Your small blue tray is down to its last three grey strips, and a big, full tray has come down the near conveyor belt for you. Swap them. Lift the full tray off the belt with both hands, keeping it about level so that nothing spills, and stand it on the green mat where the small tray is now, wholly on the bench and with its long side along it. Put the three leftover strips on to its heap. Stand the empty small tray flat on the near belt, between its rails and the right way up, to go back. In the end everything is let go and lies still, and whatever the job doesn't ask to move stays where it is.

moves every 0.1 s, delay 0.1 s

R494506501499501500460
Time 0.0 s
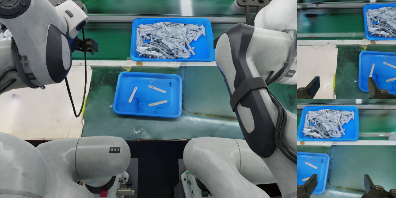C562 R565635369500588547600501499087e547587219 L438638369500589546600501498088e454589219

R488511501498501500460
R474524504496503500460
R460534506494505500460
R446545510493506501467
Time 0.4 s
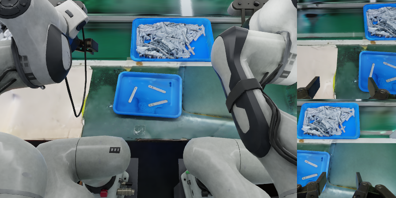C562 R562639369501590545600500498053e547586220 L438638369500589546600501498088e454589219

R438553512492507501479
R434558513491507502487
R434560513491508502500
R433560513490508503500
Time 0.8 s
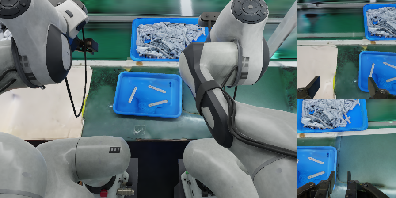C562 R543657371505593536600498492026e547579228 L438638369500589546600501498087e454589219

R433560513490508503500
R432560513490508504500
R430558514489508504500
R429558515489508505500
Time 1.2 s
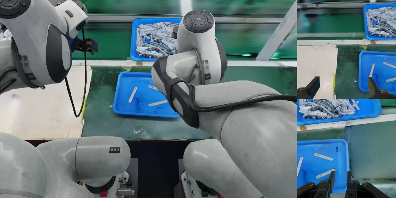C562 R527673372507596528599497486026e545570243 L438638369500589546600501498088e454589219

R427558515489508505500
R428559516489509506500
R431560517489509505500
R433561518489509505500
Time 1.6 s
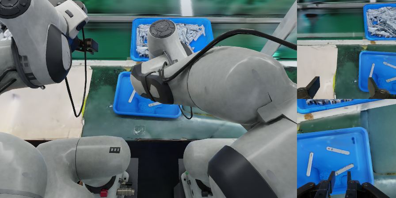C562 R507690373506598518598498479026e541562268 L438638369500589546600501498088e454589219

R432561519489508505500
R435557518489508506500
R438553516490508507500
R450542514492507506500
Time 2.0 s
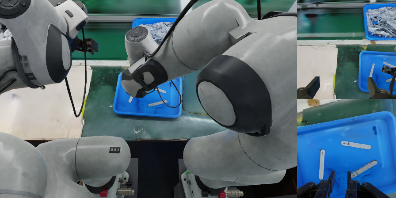C562 R490707376505600508596497473026e540563298 L438638369500589546600501498088e454589219

R460533512494506505500
R471521509496504503500
R479513507499503501500
R485506506
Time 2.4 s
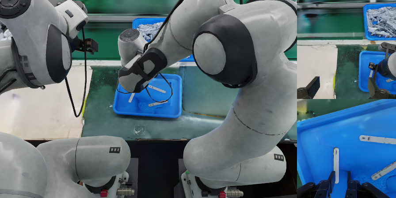C562 R479718378500600499595500468026e542570319 L438638369500589546600501498088e454589219

R489503504
R493500503
R496499503
R498499503
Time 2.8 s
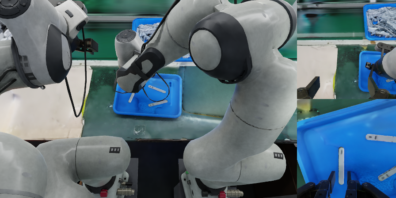C562 R476719379500600499595500468026e541572321 L438638369500589546600501498088e454589219

R498499504
R498499503
R498500502
hold
